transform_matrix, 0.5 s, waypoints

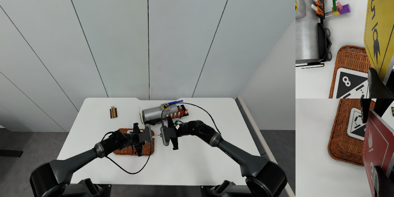R 255 -42 256, 18 58 -79, 92 18 34, 4. L 246 57 228, 39 -42 -82, -92 -18 -34, 14. Camera -60 24 955, 63 2 -77, 1 -100 -2
right matrix: -0.340 0.922 0.184 0.255 0.796 0.178 0.578 -0.042 0.500 0.343 -0.795 0.256; gripper: 0.004
left matrix: 0.010 -0.921 0.390 0.246 -0.891 -0.185 -0.415 0.057 0.454 -0.343 -0.822 0.228; gripper: 0.014

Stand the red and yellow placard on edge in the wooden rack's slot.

right matrix: -0.340 0.922 0.185 0.255 0.796 0.178 0.578 -0.042 0.500 0.344 -0.795 0.256; gripper: 0.000
left matrix: 0.006 -0.921 0.389 0.231 -0.892 -0.180 -0.414 0.073 0.452 -0.344 -0.823 0.257; gripper: 0.012
